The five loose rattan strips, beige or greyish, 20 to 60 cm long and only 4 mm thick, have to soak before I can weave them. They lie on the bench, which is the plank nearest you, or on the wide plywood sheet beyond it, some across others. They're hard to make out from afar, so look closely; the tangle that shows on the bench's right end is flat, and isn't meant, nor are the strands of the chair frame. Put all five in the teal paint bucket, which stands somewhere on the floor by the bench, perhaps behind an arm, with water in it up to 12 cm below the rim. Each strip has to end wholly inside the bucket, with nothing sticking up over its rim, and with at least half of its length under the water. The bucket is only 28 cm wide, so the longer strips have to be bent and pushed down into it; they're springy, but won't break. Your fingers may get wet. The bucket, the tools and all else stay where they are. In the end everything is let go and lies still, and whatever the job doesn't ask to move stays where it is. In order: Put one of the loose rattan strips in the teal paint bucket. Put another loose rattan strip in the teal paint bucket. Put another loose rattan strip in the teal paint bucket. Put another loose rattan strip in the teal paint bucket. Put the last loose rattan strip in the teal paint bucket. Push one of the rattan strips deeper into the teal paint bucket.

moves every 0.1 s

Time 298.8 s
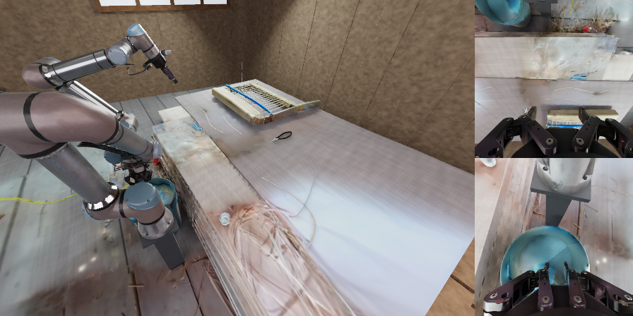C541 R371703419503598478423488437032 L405603549539588526446498584088

R500486500501496501500
R500493500
R500496500
hold
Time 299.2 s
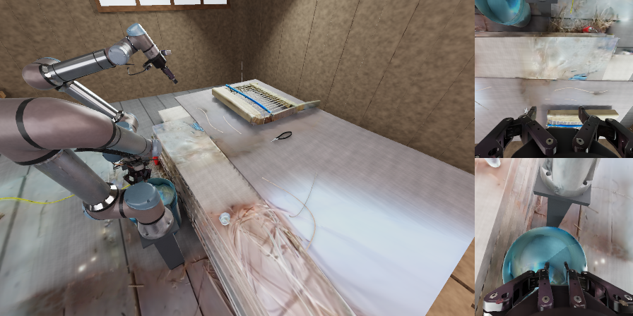C541 R371700419502598479425488435032 L405603549539588526446498584088

hold
hold
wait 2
R501500505500501500500
R506497518501504501500
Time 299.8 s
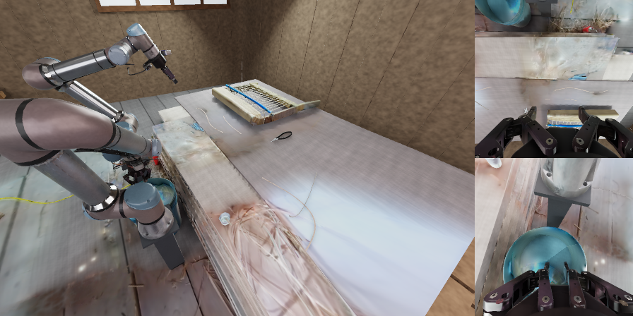C541 R371700419503598479425488435032 L405603549539588526446498584088

R514493538501507501500
R526487563502511501500
R542482588503515501500
R564479610503519501500
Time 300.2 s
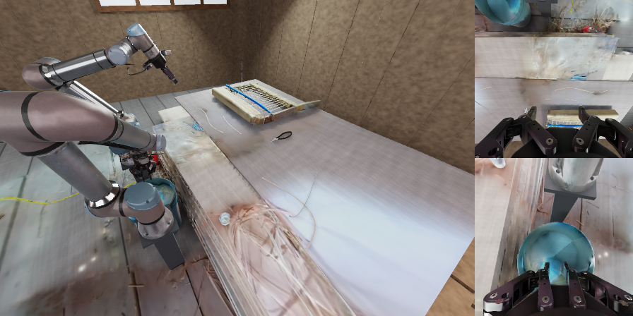C541 R376697433501598481420489441032 L405603549539588526446498584088

R556483591503516501500
R578483603503519501500
R604484611504522500500
R589488589503518500500
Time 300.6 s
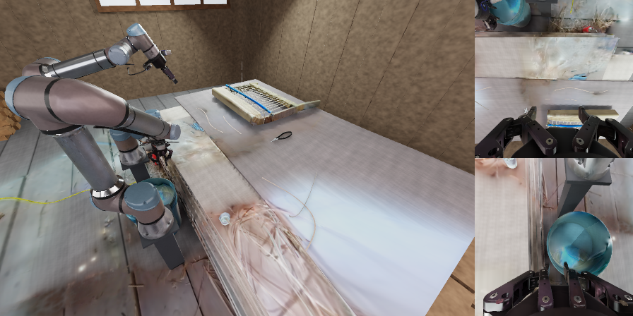C541 R394693458497599484412490454032 L405603549539588526446498584088

R621489598503522500500
R595493569502516500500
R631495576503520500500
R604497555502515500500
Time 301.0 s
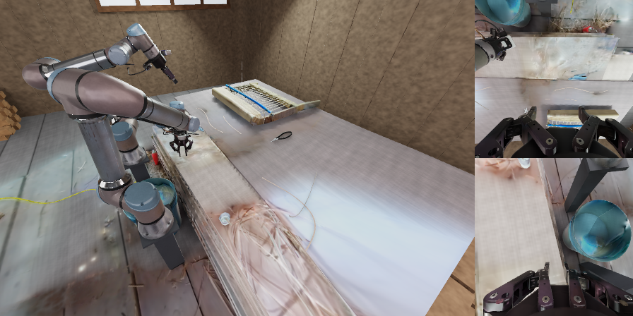C541 R420691478495599487406491468032 L405603549539588526446498584088

R646499559503520499500
R616501542503516499500
R660504539503521499500
R626505526503517499500
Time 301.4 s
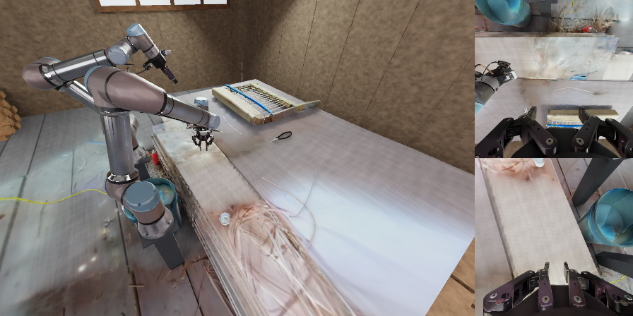C541 R451690490494599490402493483032 L405603549539588526446498584088

R670509517503521499500
R633508508502517499500
R600507503502512499500
R635512489502516499500
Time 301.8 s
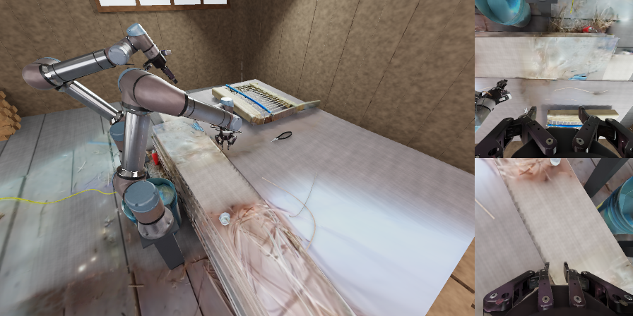C541 R484692493494600493400494497032 L405603549539588526446498584088

R606510489502513499500
R657517470502519498500
R625514472502515499500
R662521448502520498500
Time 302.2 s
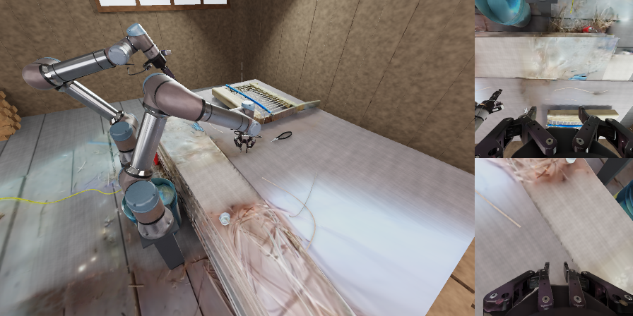C541 R515695489495600495401495510032 L405603549539588526446498584088

R625518455502515499500
R593514464501511499500
R616520442502514498500
R589516452501511499500
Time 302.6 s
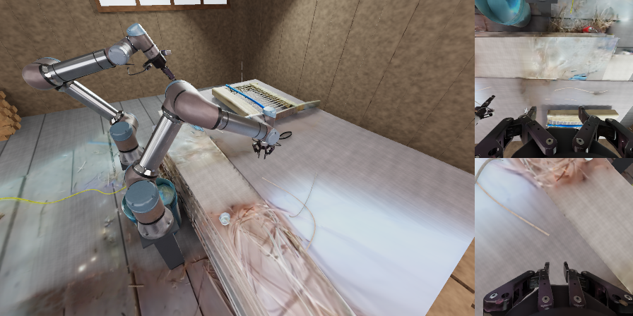C541 R543699478496600497402496521032 L405603549539588526446498584088

R623523423501516498500
R596519436501513499500
R616525411501516498500
R587520429501512498500
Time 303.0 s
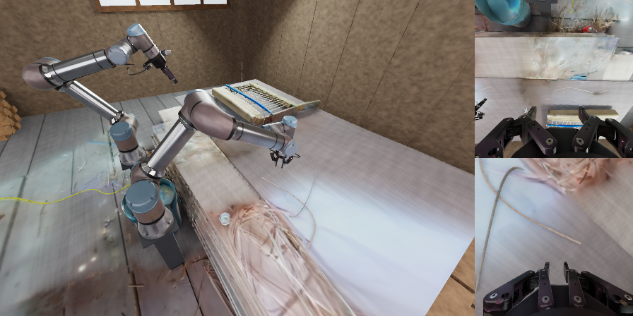C541 R569704462497600498406498533032 L405603549539588526446498584088

R598525408501514498500
R572519428501511499500
R578523414501513498500
R576524408501513498500
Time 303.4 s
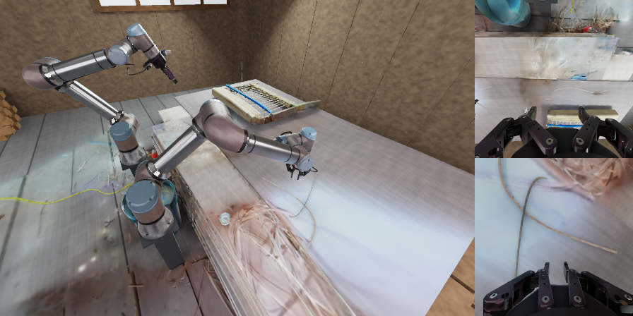C541 R590708443499600499409499542032 L405603549539588526446498584088

R570523410501512498500
R556520424501510499500
R537514447500507500500
R521509467500504500500
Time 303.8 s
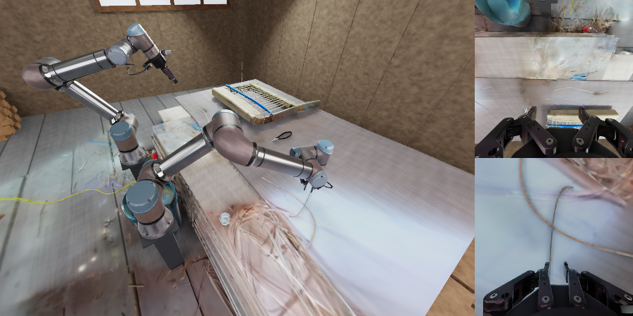C541 R604713424500600500413500550032 L405603549539588526446498584088

R510506482
R505503491
R502502495
R501502497
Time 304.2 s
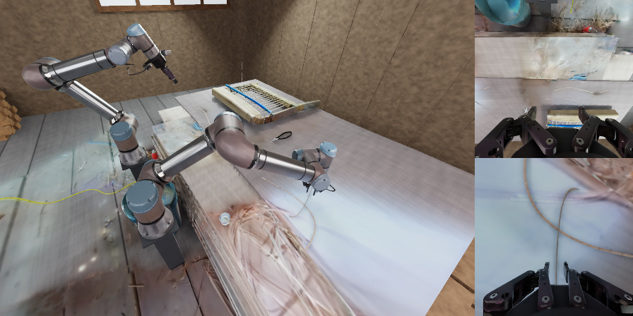C541 R606714421500600500414500551032 L405603549539588526446498584088

R500502498
hold
hold
hold
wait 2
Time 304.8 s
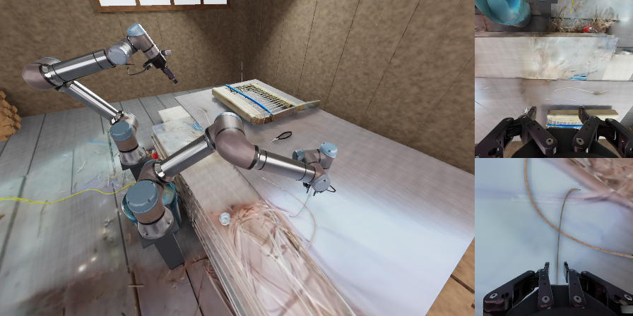C541 R606714421500600500414500551032 L405603549539588526446498584088

R499501501500500500483
R500501501500500500483
R500502501500500500483
R500503501
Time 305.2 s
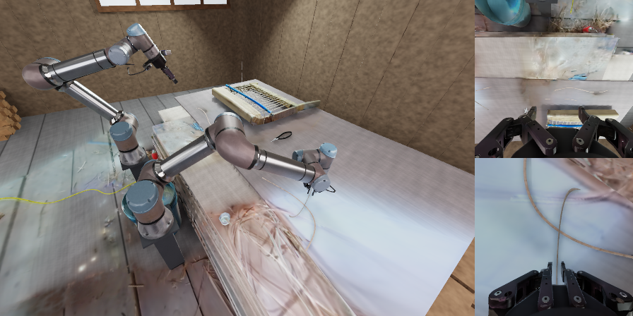C541 R606714421500600500414500551018 L405603549539588526446498584088

R500504502500501500495
R500504501
R500504501
R499504501
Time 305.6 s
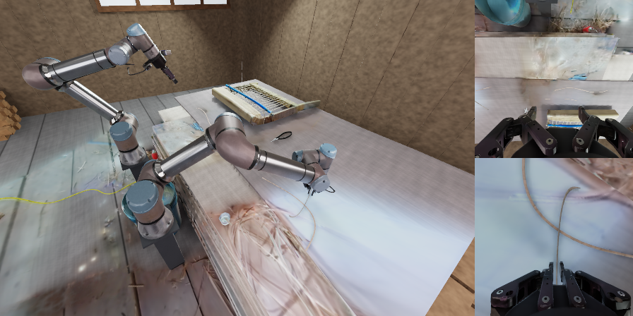C541 R606715421500600500414500552015 L405603549539588526446498584088

R499504501
R499504501
R500504501
R500504501
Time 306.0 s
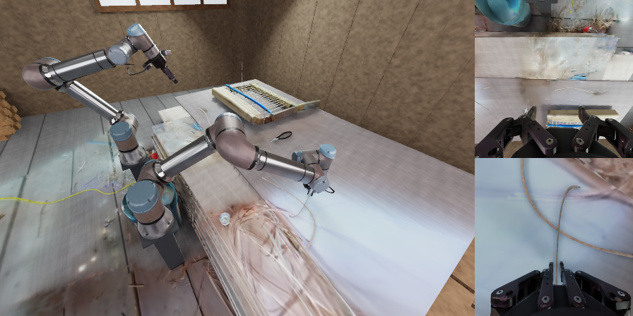C541 R605716421500600500415500552015 L405603549539588526446498584088

R500504500
R500504500
R500504500
R500504500
